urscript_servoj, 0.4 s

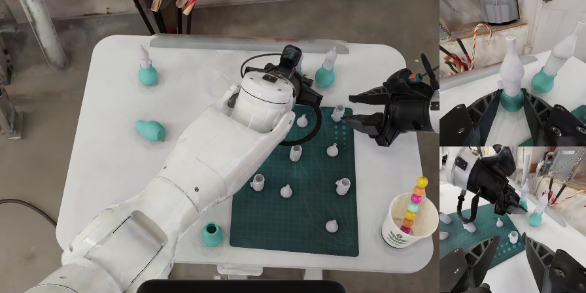R joints -66 -56 82 -72 -3 18 71, 530 -201 56, 39 70 -60, 87 -49 0, 41. L joints 49 -99 -48 -48 -28 33 14, 627 -106 19, 72 -30 -63, -42 -91 -4, 37. Camera 0 0 855, 49 4 -87, 3 -100 -2
servoj([-1.1450, -0.9819, 1.4394, -1.2629, -0.0536, 0.3152, 1.2443]) # right
rq_move(130) # right
servoj([0.8567, -1.7333, -0.8375, -0.8457, -0.4830, 0.5751, 0.2527]) # left
rq_move(142) # left

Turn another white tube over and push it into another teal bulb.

servoj([-1.1471, -0.9850, 1.4507, -1.2416, -0.0299, 0.2820, 1.2499]) # right
rq_move(128) # right
servoj([0.8793, -1.7184, -0.8392, -0.8936, -0.4832, 0.5946, 0.2626]) # left
rq_move(97) # left
